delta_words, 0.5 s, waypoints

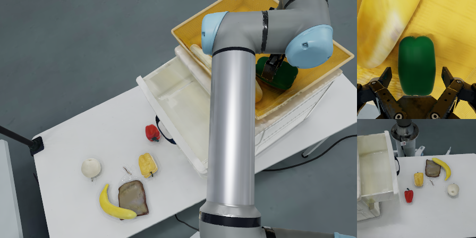R 179 652 426, 0 100 -1, 55 0 83, 88. Camera 1053, -14 91 40, 99 15 0

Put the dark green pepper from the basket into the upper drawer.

R left 2 down 28 tipaway 0
